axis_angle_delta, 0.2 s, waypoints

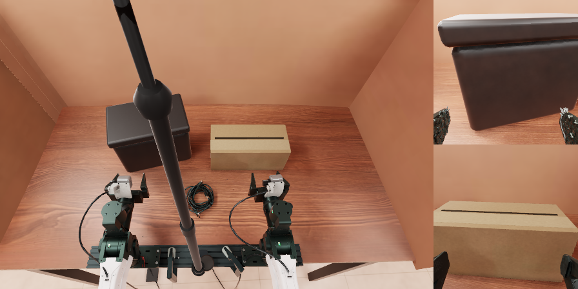R 244 -236 199, 100 7 -4, 7 -100 -1, 91. L 242 253 194, 100 2 -8, 1 -100 -3, 91. Camera -166 -41 1002, 56 -2 -83, -1 -100 1

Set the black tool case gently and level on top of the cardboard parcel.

right position: 0.2 0.3 0.2; rotation: 0.72 0.44 0.54 1.6
left position: 0.1 0.1 0.3; rotation: -0.99 -0.08 -0.07 1.2
